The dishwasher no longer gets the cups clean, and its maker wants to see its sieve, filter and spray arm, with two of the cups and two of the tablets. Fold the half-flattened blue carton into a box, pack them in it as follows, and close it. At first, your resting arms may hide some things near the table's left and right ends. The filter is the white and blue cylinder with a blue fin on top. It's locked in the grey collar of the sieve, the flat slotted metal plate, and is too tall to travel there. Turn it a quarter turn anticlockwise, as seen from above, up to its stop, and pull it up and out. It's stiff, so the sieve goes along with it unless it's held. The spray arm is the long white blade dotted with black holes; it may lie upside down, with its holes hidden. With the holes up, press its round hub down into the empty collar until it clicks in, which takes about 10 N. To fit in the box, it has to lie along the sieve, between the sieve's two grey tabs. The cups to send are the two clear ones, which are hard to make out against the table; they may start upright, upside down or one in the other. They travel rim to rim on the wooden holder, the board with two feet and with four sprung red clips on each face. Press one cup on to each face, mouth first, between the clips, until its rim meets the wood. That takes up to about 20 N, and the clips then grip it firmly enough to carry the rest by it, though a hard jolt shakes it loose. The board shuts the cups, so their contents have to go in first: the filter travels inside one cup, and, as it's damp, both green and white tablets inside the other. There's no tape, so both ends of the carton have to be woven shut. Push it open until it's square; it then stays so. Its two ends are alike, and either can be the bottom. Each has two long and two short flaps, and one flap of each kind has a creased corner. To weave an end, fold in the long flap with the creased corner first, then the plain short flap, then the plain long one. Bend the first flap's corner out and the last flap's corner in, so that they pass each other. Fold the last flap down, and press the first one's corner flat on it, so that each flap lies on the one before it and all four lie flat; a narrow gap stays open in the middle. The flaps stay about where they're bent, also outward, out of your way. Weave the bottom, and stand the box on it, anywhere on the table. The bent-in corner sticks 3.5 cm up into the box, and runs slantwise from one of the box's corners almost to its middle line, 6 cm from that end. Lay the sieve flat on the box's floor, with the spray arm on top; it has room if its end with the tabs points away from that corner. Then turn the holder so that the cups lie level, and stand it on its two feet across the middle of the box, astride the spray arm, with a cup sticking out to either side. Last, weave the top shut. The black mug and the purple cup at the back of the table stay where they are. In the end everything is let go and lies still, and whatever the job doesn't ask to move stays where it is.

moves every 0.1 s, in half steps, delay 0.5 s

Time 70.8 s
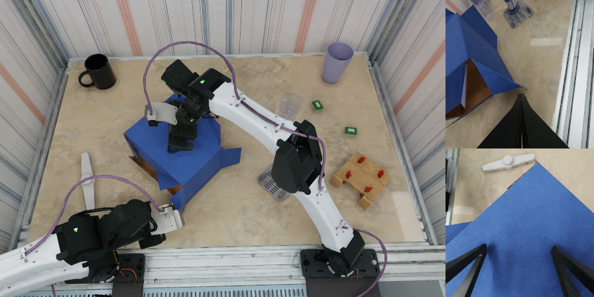C561 R461701369451587497494500600090 L466714318554569547530537412000

R510530497497500492500 L506476518549474525500
R510530497497500492500 L514474517549476523500
R510530497497500492500 L514474519551478525500
R510530497497500492500 L514472519553482527500
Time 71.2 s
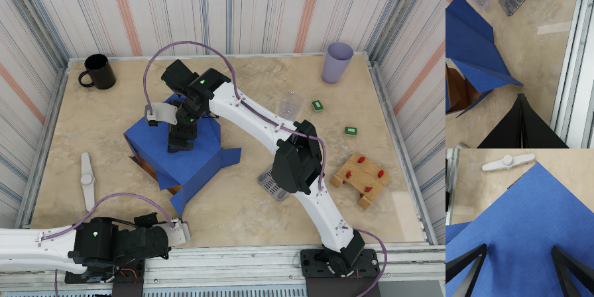C561 R461701369451587497494500600090 L466719315540572556525551417000

R510530497495500492500 L512470521555484531500
R510530497497500492500 L510468519556488535500
R510530497497500492500 L506468520554490539500
R510530497497500492500 L504464518554494541500
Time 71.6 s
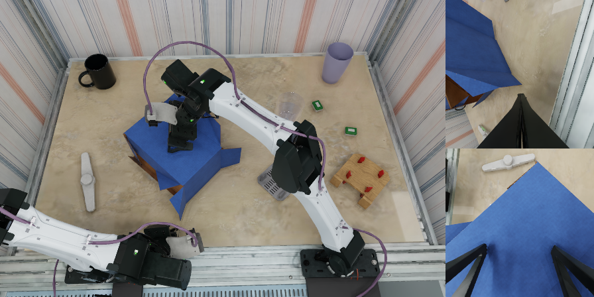C561 R461701369451587497494500600090 L469722313523567570519568429000

R510530497497500492500 L504468522546496534500
R510530497497500492500 L506470523539500526500
R510528497497500492500 L507472531532502517500
R510530497495500492500 L510476537529504513500
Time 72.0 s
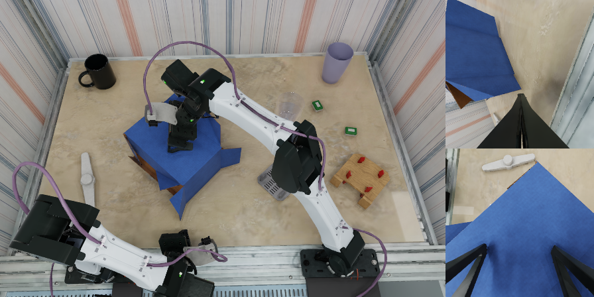C561 R461701369451587497494500600090 L474724313507556582513581443000

R510530497497500492500 L504478542525504514500
R510530497497500492500 L506482540521506512500
R510530497497500492500 L504482538519508512500
R510530497497500492500 L500484536520510516500
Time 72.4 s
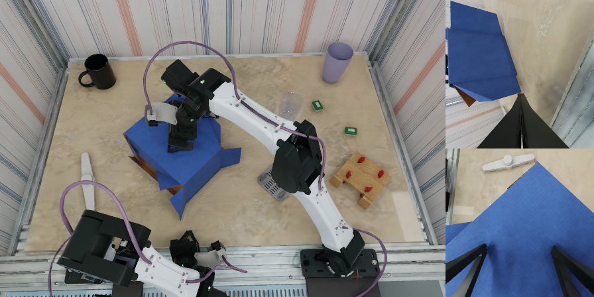C561 R461701369451587497494500600090 L476726313499547588509588453000

R510530497497500492500 L494484537518510518500
R510530497495500492500 L493482535518510518500
R510530497497500492500 L495478531518510518500
R510530497497500492500 L493474527518510520500
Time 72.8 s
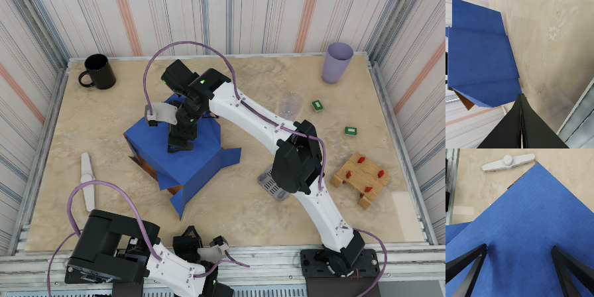C561 R461701369451587497494500600090 L477727317497545589513589456000

R510530497497500492500 L489474527518510522500
R510530497497500492500 L485472528518508522500
R510530497497500492500 L486470525518508520500
R510530497497500492500 L490468519518508518500
